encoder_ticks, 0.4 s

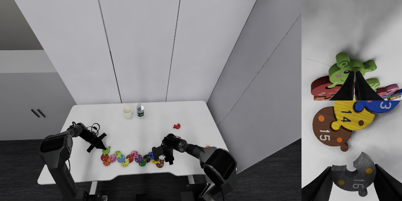R joints 39 97 -51 -5 48 -58, 224 -140 51, 3 -2 -100, 99 15 3, 49. L joints 13 117 -65 -31 65 -9, 303 268 27, -19 -51 -84, 67 -69 27, 0. Camera -81 -15 880, 69 -4 -72, -5 -100 1
2492,3157,1472,1994,2593,1384,49,2195,3383,1310,1694,2788,1944,0

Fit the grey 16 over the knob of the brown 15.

2512,3175,1477,1991,2579,1403,39,2192,3384,1315,1702,2777,1943,0
